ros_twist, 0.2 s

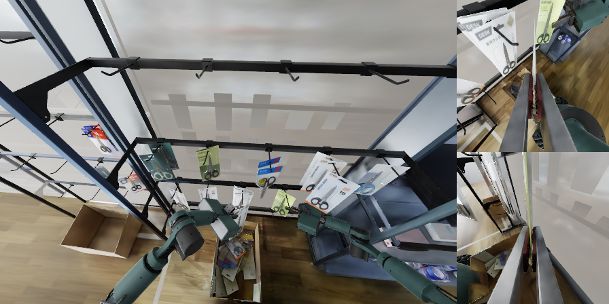R 629 -298 621, 53 74 -41, 79 -60 -6, 2. L 544 -22 738, 32 -57 -76, -78 -61 12, 2. Base. Camera 303 0 1383, 68 0 -73, 0 -100 0

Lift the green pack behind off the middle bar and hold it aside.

right_twist: {linear: {x: -0.055, y: 0.006, z: 0.009}, angular: {x: 0.04, y: 0.15, z: 0.05}}
right_gripper: {position: 0.000}
left_twist: {linear: {x: 0.000, y: 0.000, z: 0.000}, angular: {x: 0.00, y: 0.00, z: 0.00}}
left_gripper: {position: 0.000}
cmd_vel: {linear: {x: 0.000, y: 0.000}, angular: {z: 0.00}}
